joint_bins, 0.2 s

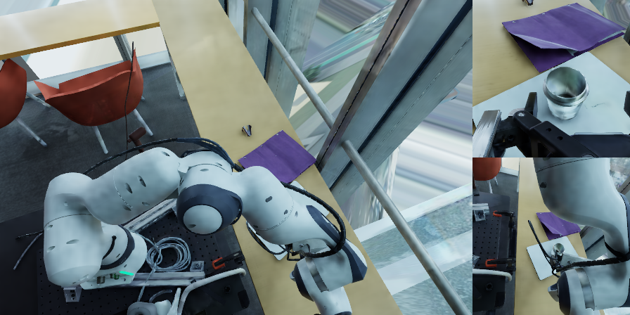R joints 0 62 -35 -92 86 88 27, 601 -90 141, 20 84 -50, 97 -23 1, 88. Camera 290 -291 1107, 17 48 -86, 94 -33 0

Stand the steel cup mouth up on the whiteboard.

126 127 130 129 126 129 128 255
